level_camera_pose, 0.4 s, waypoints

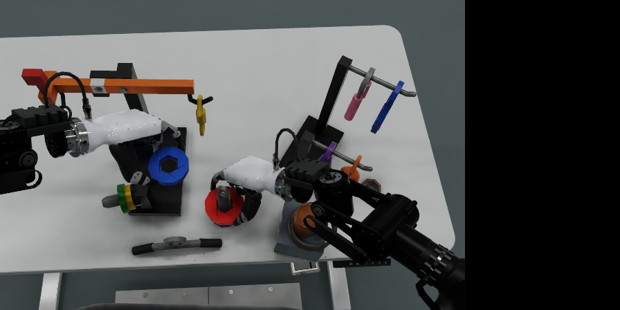R -13 838 293, -67 60 -44, -55 0 84, 77, tips -69 98 190, -71 191 201, -73 119 151, -92 124 140, -112 128 130. L -112 683 312, 65 61 -45, 57 0 82, 68, tips 48 98 184, 50 198 192, 53 127 144, 74 131 135, 95 135 126. Camera 894, 0 90 44, 100 0 0
R497709323433560456445500584077t500500500i500500500m500500500r500500500l500500500 L472671328565561455557500582068t500500500i500500500m500500500r500500500l500500500

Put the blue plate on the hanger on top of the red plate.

R496709323433560456445500583091t500498500i501503499 L472671328565561455557500582023
